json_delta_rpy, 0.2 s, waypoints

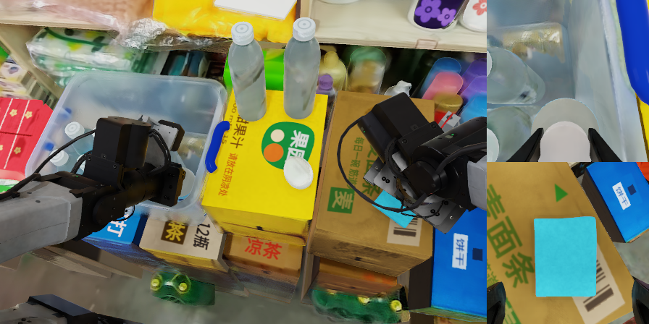R 315 -148 50, 34 -21 -92, -53 -85 0, 87. L 295 266 26, 56 -7 -83, -13 -99 0, 30. Camera 63 30 590, 43 17 -89, 19 -98 -10

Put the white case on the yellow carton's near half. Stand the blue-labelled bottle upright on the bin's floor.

{"right": {"position": {"x": 1.2, "y": -0.3, "z": 0.9}, "rotation": {"roll": 0.1, "pitch": -0.2, "yaw": -0.1}}, "left": {"position": {"x": -6.6, "y": 1.3, "z": -6.8}, "rotation": {"roll": 0.1, "pitch": 2.0, "yaw": 0.0}, "grip": 0.00}}
